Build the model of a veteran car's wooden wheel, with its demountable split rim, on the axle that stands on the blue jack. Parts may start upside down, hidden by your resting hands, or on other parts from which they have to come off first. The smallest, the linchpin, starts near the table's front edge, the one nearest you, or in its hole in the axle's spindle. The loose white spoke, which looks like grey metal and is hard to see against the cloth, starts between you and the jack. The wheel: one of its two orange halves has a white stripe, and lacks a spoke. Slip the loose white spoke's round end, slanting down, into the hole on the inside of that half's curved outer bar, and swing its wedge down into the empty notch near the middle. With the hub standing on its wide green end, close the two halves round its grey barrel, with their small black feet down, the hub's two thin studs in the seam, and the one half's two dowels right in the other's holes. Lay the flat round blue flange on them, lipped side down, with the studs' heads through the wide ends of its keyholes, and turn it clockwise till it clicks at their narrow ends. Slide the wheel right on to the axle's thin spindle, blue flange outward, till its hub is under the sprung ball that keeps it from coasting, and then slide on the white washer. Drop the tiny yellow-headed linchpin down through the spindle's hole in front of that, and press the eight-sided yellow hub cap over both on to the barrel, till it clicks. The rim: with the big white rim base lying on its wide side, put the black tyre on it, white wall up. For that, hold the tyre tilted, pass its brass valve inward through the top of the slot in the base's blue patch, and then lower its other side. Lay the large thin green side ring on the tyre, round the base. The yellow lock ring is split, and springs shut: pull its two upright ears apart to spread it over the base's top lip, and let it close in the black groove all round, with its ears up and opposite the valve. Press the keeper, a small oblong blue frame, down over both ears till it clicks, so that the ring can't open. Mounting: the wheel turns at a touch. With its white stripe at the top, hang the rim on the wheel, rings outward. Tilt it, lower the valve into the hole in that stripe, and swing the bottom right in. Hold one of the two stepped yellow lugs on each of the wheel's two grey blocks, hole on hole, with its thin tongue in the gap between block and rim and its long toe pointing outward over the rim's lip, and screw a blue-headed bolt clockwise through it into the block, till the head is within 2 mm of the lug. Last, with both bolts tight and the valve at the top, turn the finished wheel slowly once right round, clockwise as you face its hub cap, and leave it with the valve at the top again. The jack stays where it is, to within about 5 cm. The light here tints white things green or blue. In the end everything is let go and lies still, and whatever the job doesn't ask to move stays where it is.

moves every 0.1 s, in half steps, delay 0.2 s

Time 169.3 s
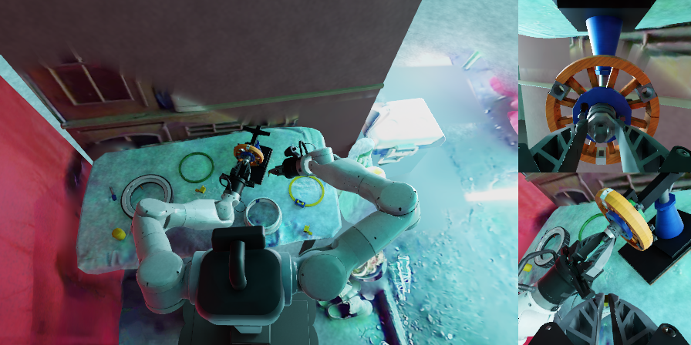C560 R511775411429566524566552554007e596695339 L485789434528499596404500528025e410741347

hold
hold
hold
hold
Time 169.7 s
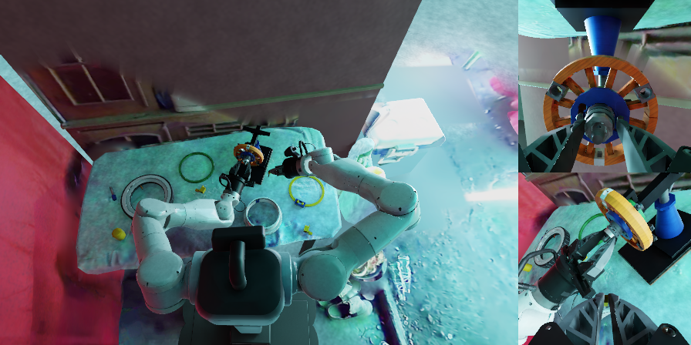C560 R511775411429566524566552554007e596695339 L485789434528500596404499528031e410741346

hold
L498500488
L493500477
L494502483
L494502485
L493502481
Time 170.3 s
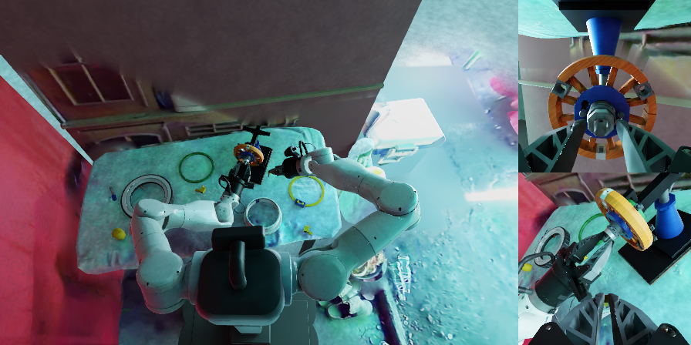C560 R511775411429566524566552554007e596695339 L485789432528499596404500528031e409741346

L492502479
L494502479
L495502481
L494504483
